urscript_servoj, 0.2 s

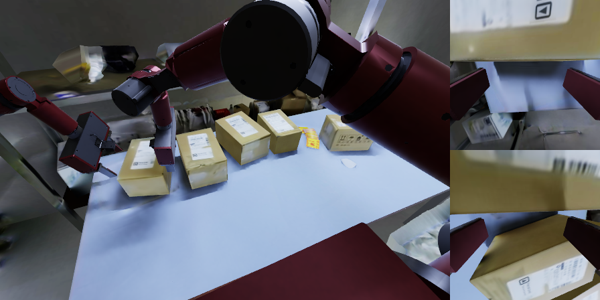R joints 29 130 -73 -48 -6 -55 150, 594 -27 109, 21 1 -98, 95 -25 20, 92. L joints -41 87 72 -76 -1 -47 -81, 638 149 109, 13 -30 -94, -95 24 -21, 91. Torso joints 387. Base. Head -22 42. Camera 90 -22 556, 70 -27 -66, -36 -93 0
servoj([0.5015, 2.2705, -1.2798, -0.8305, -0.1089, -0.9552, 2.6256]) # right
rq_move(1) # right
servoj([-0.7169, 1.5099, 1.2599, -1.3259, -0.0212, -0.8146, -1.4188]) # left
rq_move(2) # left
set_torso([0.387])
set_base([0.000, 0.000, 0.0000])
set_head([-0.3785, 0.7327])

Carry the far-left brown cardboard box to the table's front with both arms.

servoj([0.4825, 2.2763, -1.2884, -0.8412, -0.1131, -0.9295, 2.6343]) # right
servoj([-0.7003, 1.5099, 1.2605, -1.3344, -0.0200, -0.7907, -1.4142]) # left
rq_move(1) # left
set_head([-0.3767, 0.7308])
